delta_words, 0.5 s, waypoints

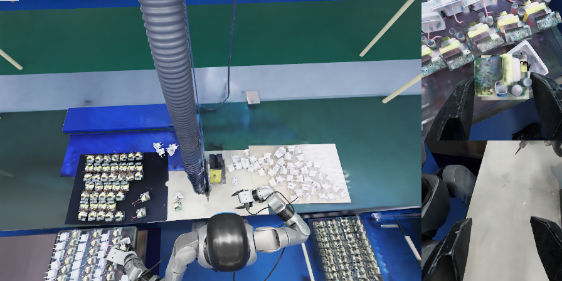R 120 962 91, -78 59 -19, -23 1 97, 51. L -424 1078 -130, -59 77 23, 35 -2 94, 46. Camera 1064, 0 92 40, 100 0 0

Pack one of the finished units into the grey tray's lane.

R right 0 tipaway 0 close 1 L down 30 near 24 ccw 9 tipright 1 close 45
